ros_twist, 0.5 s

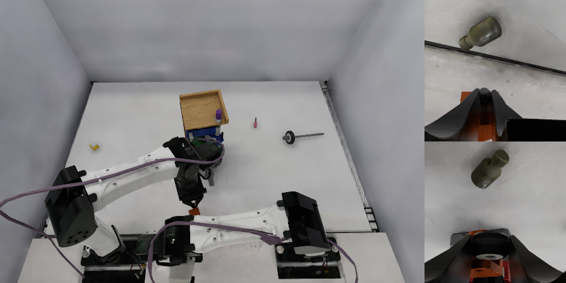R 57 62 112, 24 -2 -97, 7 100 0, 28. L 124 56 117, 1 1 -100, 28 -96 0, 10. Camera -109 9 852, 53 -2 -85, -2 -100 1

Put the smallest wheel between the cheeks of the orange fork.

right_twist: {linear: {x: 0.004, y: -0.002, z: -0.002}, angular: {x: 0.00, y: 0.00, z: 0.00}}
right_gripper: {position: 0.000}
left_twist: {linear: {x: 0.001, y: 0.000, z: -0.001}, angular: {x: 0.00, y: 0.00, z: 0.00}}
left_gripper: {position: 0.000}
